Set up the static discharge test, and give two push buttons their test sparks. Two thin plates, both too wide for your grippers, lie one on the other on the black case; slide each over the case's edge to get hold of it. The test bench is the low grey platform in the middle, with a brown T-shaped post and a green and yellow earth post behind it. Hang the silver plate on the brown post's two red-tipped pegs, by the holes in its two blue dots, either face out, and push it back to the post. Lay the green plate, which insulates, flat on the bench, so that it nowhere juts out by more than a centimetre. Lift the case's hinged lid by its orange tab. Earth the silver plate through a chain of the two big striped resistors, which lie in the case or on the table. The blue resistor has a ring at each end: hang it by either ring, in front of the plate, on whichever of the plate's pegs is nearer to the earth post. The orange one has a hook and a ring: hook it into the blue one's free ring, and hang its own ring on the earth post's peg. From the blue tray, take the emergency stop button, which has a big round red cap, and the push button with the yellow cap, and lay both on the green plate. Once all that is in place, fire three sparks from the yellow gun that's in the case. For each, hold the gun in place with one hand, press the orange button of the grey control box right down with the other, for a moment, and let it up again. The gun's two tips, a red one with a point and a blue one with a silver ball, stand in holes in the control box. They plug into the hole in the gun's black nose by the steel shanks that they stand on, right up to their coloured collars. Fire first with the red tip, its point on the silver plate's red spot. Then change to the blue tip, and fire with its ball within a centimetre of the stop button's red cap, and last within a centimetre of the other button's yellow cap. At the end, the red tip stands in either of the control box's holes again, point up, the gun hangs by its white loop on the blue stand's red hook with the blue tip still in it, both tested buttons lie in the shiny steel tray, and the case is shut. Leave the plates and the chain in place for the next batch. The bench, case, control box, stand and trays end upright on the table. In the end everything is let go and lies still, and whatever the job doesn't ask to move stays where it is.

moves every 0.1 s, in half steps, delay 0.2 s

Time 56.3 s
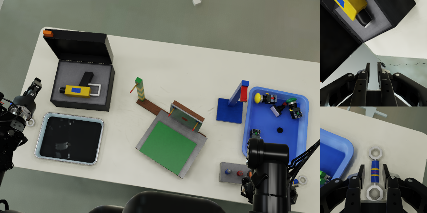C572 R620780274567573515522500402033e564674280 L390759358501555584573442537020e386703244

L440574420454528555500
L444558436462524544500
L456540452472520532500
L476520475486510516500
L493506493495502505500
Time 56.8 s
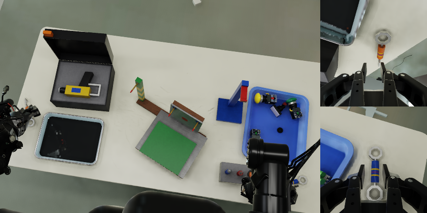C572 R620780274567573515522500402033e564674280 L376777339486579560596495529031e382695245

hold
hold
hold
hold
hold
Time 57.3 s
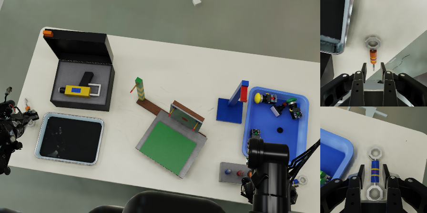C572 R620780274567573515522500402033e564675280 L374779337484581557596501527031e382695246

hold
R506516501 L499516504
R512530502 L496532511
R516538500e539532492 L500540514
R516538500e545532489 L500540516
R512524496502502500466 L504524512502500498468
R504508497500500500466 L505508505502500500468
R500502500500500500479 L503500504502500500481
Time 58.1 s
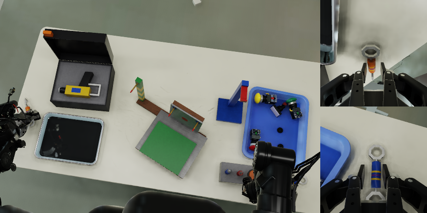C572 R622787275567573515522500403027e569680279 L373786339484581556596501527025e385699249

R498502500500500502485 L502500502500500500485
R498502500500500502485 L502500500500500500485
R498502500500500502485 L502500500500500500485
hold
hold
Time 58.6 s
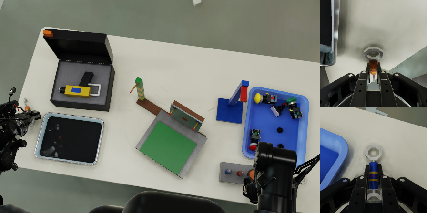C572 R623787274567573515522500402016e570680278 L373787339483581557596501527015e386700250

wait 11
R489468496501502506490
R480434491499506510490
R450428479500518530490
R420442465501528548490e544366467
R402446468504534556490e551368450 L506468497501496494490
R394448481506534556490 L509434495502492488490
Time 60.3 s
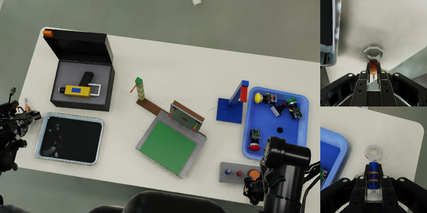C572 R615778269555583509514502401016e573665277 L373787339483581557596501527015e385700249

R390450496508532555490 L526432486509478464490
R385452505509534557490 L545454473512464442490
R381454518509534557490 L559468463506456434490
R379458528510534555490 L565468462502452433490
R372460539512536555490 L580466466500452433490
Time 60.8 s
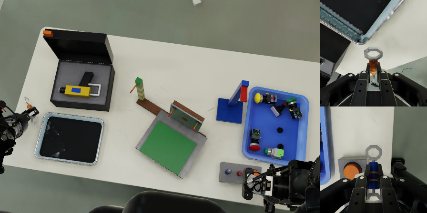C572 R586767265508600502481504402016e585640262 L382774336499580560583467545015e382694242

R371462544513538557490e554506456 L588470467496452434490
R370464552511538557490e550524470 L602470469490452431490e498494470
R371468556508540555490 L607470472487454429490e499492478
R376472563508542553490 L608468476486458431490
R380476564508542553490 L612468479486458431490
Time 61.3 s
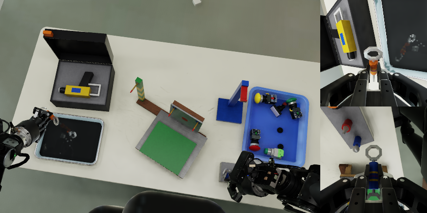C572 R553757276462591517449495414016e596640252 L405765329521575562520434572015e381694231

R384480564504544554490 L616468481485460429490e515530478
R386484563500544555490 L619468482485460425490e519534479
R394488562498544557490 L611472483481462428490
R398490562496544557490e499626535 L611472485481462426490
R408494558494542557490e497640521 L603468489483462426490
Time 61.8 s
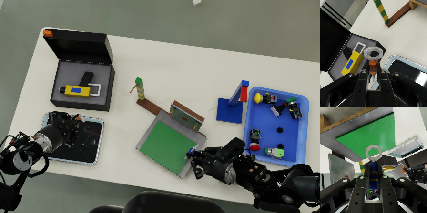C572 R522749295435562544428468438016e599657259 L434757325542563565453455576015e386701225

R415494555491544560490 L601466489483464424490
R428498549489542562490 L589470489479466424490e573560461
R430494545491540564490e476672459 L583472488476466423490e577552462
R445498539490538566490 L571476485476470423490
R458504531486538567490 L562478485476474421490
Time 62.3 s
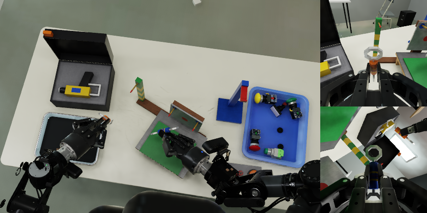C572 R501744312433526569438429466016e595690263 L458749322556542571419513556015e401718216

R478510530489528550490 L547480487474478421490
R492510529491518536490 L540482486476480421490e544508471
R501506520496510517490e479544457 L525488488483484438490e517498481
R499502504499504506490e490532461 L516498487485492454490
R502506498 L507500493492496475490
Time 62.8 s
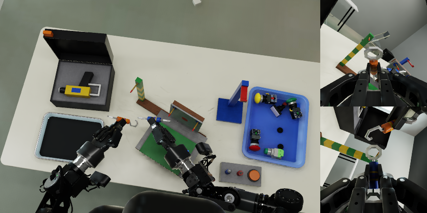C572 R494743321444504583468407483016e586719249 L472742318561514578442575532015e417724208

L504504497497498492490
Le490498503
Le488498504
L500504498
hold
